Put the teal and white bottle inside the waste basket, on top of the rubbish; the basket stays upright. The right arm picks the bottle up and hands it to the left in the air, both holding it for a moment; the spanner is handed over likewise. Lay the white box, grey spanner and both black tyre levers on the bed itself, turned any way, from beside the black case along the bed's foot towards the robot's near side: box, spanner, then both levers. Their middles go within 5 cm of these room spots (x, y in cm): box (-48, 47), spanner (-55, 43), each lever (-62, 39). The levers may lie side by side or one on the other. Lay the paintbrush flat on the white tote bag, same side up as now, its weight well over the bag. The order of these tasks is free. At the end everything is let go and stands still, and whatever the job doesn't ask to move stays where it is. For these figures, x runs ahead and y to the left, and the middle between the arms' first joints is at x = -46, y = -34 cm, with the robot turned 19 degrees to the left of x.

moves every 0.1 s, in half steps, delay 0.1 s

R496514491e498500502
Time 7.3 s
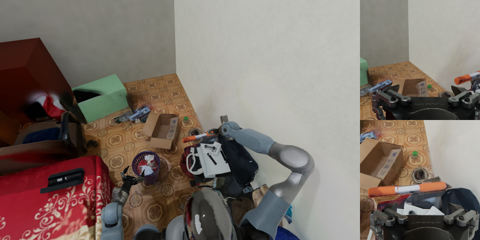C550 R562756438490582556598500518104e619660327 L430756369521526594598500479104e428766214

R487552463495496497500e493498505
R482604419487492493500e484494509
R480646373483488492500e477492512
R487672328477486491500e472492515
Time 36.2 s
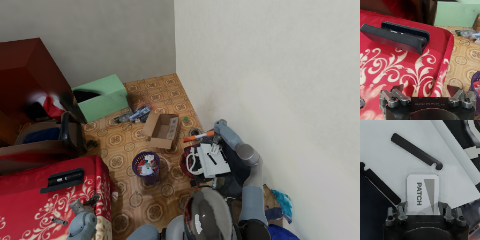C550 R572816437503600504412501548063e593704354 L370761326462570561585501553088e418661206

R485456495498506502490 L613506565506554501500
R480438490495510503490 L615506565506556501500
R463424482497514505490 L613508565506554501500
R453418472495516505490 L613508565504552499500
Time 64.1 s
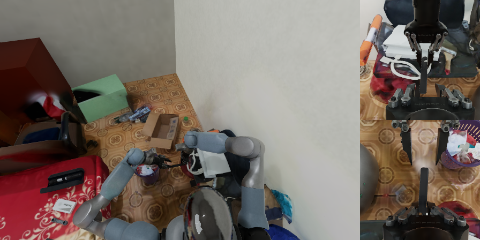C550 R501787387480598494472500596017e578664347 L485776382565573519528500404042e389735291

L504504503
L509510504500502500500
L519522506500506500500
L527530508498506498500
L533534509498506498500e511502527
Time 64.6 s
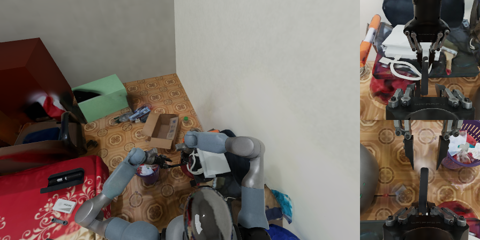C550 R501787387480598494472500596017e578664347 L488780383566573518526500403042e390736294

L534540511500506500500e512498529
L529534508
L525528505
L518518504
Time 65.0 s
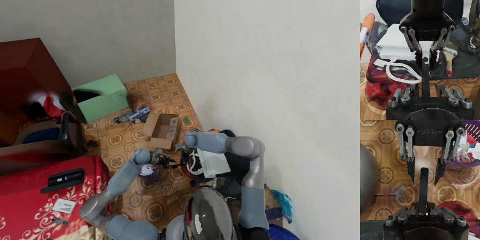C550 R501787387480598494472500596017e578664347 L493786385566573517523501403042e393737298

L512514501
L506508501498500500460e498490508
L502506498498500500460e497488505
L498502502500500502470
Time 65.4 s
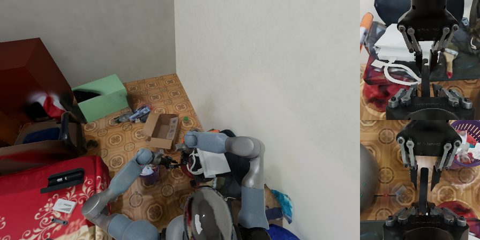C550 R501787387480598494472500596017e578664347 L495788385567573515523499403018e393737299

L498500502500500500483
L498500502500500500483
L498500502500500500483
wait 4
R500500500500498500518
R500500500500500500518
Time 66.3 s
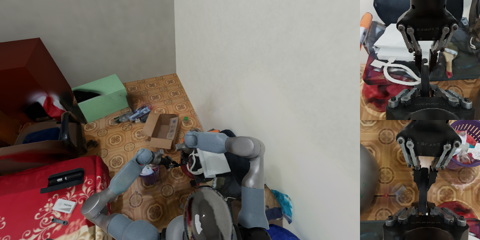C550 R501787387480598494472500596019e578664347 L495788385567573515522499403018e393736300

R500500502500500500515
R500500502500500500505
hold
hold
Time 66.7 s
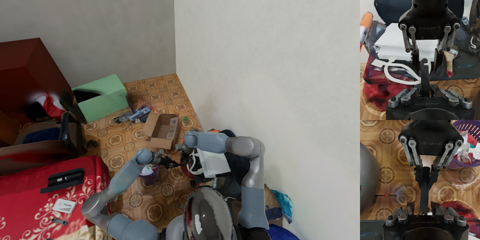C550 R501787387480598494472500596034e578663346 L495788385567573515523499403018e393736299

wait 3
R504492501
R510482502
R526470501502502498500 L489496494500494500490
R541464500 L476492487502488498490
R562476486501506494507e551478480 L447486470501478496490e456462425
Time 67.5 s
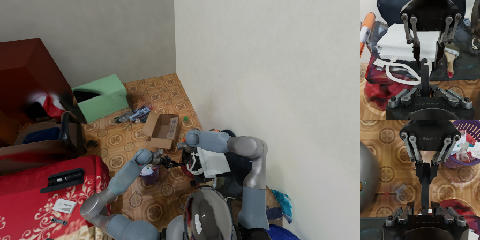C550 R505782387481598495473500596034e582661344 L492787385567572519527501404018e390733294

R576492477502510492507e556478477 L427480456501470496490e446442397
R582522460502512492505 L405474445503462496490
R588542451502514490500 L402468432503458495490
R592560444499514487500 L392470428503454496490
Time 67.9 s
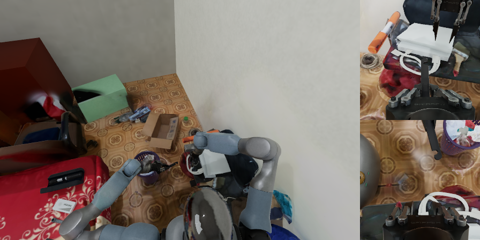C550 R522785382487599499482499598041e591657340 L473780377561568540554500416018e382717271

R585562444498512489500e511484486 L397472427503454496490
R578566451500510492500e498484489 L395478425500454498490
R578568457500508490500 L394482423500454498490
R563572462499506494500 L394482423500452498490
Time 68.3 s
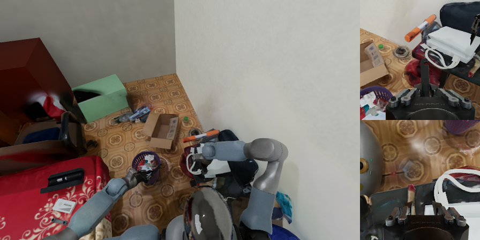C550 R539799373493600500489499599041e594657339 L450772364545564562580501440018e386684244

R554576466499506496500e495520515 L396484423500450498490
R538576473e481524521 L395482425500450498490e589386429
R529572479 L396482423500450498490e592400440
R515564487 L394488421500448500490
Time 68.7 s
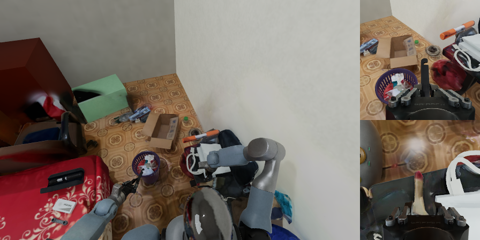C550 R547814368495600500492500600041e594662343 L427767349520562575596500474018e402660227

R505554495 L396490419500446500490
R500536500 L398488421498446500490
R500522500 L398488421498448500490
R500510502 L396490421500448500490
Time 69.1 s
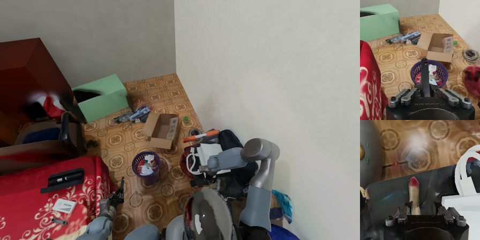C550 R548822367495600499492500600041e593668346 L404765333490563577599501513018e419649217

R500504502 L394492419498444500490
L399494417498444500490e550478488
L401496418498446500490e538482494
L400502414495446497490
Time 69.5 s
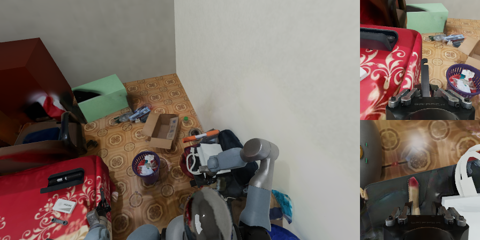C550 R548822368495600500492500600041e593669346 L382763316460564566585500552018e429645212

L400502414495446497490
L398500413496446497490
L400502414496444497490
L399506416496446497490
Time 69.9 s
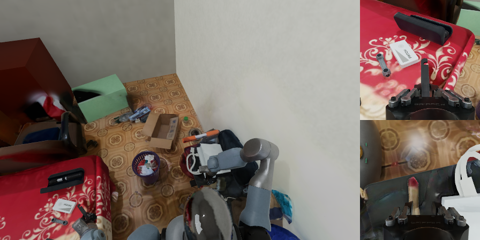C550 R548822368495600500492500600041e593669346 L361764297439567541556500583018e430645212

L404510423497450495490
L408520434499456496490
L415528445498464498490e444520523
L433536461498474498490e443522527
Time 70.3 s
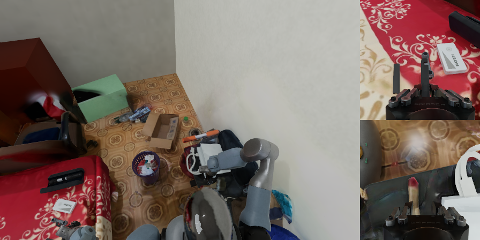C550 R548822368495600500492500600041e593669346 L343769283432570519526499596018e423649213

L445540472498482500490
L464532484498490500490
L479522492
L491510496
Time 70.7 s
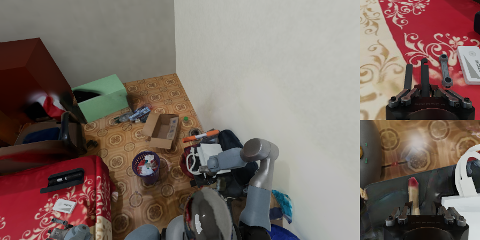C550 R548822368495600500492500600041e593669346 L336775279431571513519501598018e415652217

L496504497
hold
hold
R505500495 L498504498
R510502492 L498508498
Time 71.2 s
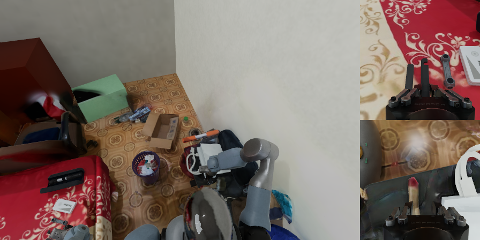C550 R548822368495600500492500600041e594669346 L335775279431571513518501598018e414653217

R520508482498498500500 L498514498
R525512479 L500518498502500500490
R523522478500498500500 L500518498
R519530477 L500518498
